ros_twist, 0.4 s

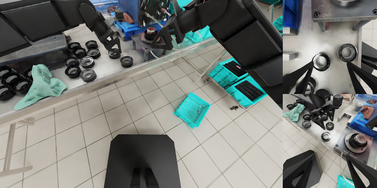R 567 -38 151, 32 67 -67, 91 -42 0, 85. L 641 153 69, 21 -36 -91, -86 -51 0, 87. Base. Camera 219 27 343, 49 -1 -87, 1 -100 2

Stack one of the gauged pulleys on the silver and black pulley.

right_twist: {linear: {x: 0.000, y: 0.000, z: 0.000}, angular: {x: 0.00, y: 0.00, z: 0.00}}
right_gripper: {position: 0.086}
left_twist: {linear: {x: 0.055, y: 0.056, z: 0.005}, angular: {x: -0.01, y: -0.02, z: -0.44}}
left_gripper: {position: 0.088}
cmd_vel: {linear: {x: 0.000, y: 0.000}, angular: {z: 0.000}}
